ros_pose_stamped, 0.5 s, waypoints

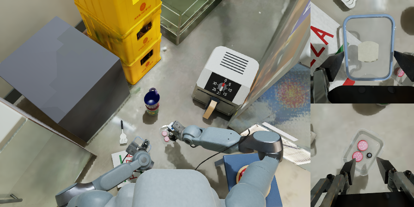R 405 -54 103, 24 29 -93, 77 -64 0, 43. L 319 135 90, 40 8 -91, 78 -56 29, 91. Camera 74 31 1449, 37 2 -93, 2 -100 -1
right_pose: {position: {x: 0.4048, y: -0.0538, z: 0.1032}, orientation: {x: -0.888, y: -0.417, z: -0.174, w: 0.084}}
right_gripper: {position: 0.0429}
left_pose: {position: {x: 0.3194, y: 0.1345, z: 0.0905}, orientation: {x: 0.859, y: 0.468, z: 0.198, w: 0.059}}
left_gripper: {position: 0.0912}

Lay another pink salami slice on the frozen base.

right_pose: {position: {x: 0.4123, y: -0.0361, z: 0.0822}, orientation: {x: -0.884, y: -0.427, z: -0.172, w: 0.084}}
right_gripper: {position: 0.0425}
left_pose: {position: {x: 0.3192, y: 0.1345, z: 0.0905}, orientation: {x: 0.859, y: 0.468, z: 0.198, w: 0.059}}
left_gripper: {position: 0.0508}
